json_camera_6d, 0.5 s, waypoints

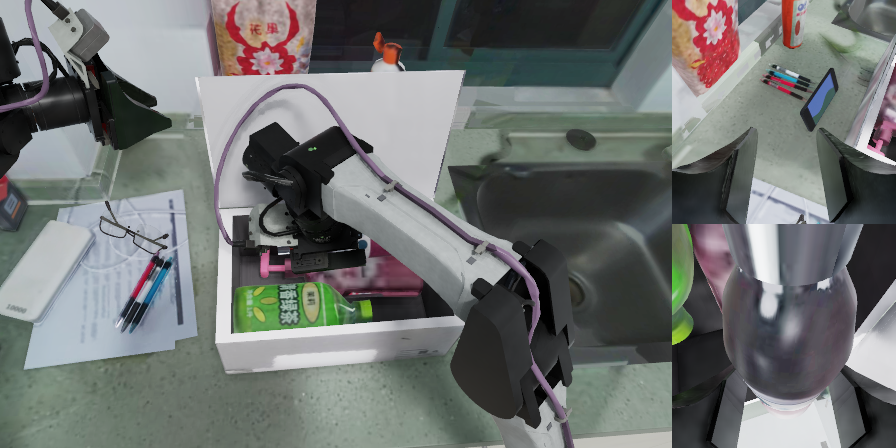R 27 20 700, 11 29 95, -10 -95 30, 62. L -254 -160 648, 79 -33 52, 58 68 -45, 48. Camera 715, 7 -58 -81
{"right": {"position": [0.027, 0.020, 0.700], "rotation": [-0.989, 0.128, 0.079, -0.099, -0.950, 0.296], "gripper": 0.062}, "left": {"position": [-0.254, -0.160, 0.648], "rotation": [0.208, -0.658, -0.724, 0.579, 0.679, -0.451], "gripper": 0.048}}

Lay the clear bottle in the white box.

{"right": {"position": [0.017, 0.043, 0.753], "rotation": [-0.992, 0.116, 0.043, -0.098, -0.947, 0.305], "gripper": 0.022}, "left": {"position": [-0.254, -0.160, 0.648], "rotation": [0.212, -0.661, -0.720, 0.574, 0.681, -0.456], "gripper": 0.048}}
